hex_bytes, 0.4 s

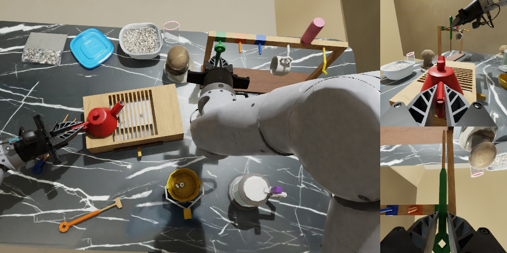R 94 619 375, 6 45 89, -100 -3 9, 10. L -265 738 230, 86 14 50, 50 0 -86, 9. Camera 854, 4 95 30, 100 -4 0

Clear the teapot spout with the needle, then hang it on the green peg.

8557C984282C7BE7D6FFF800800800800800800FFF
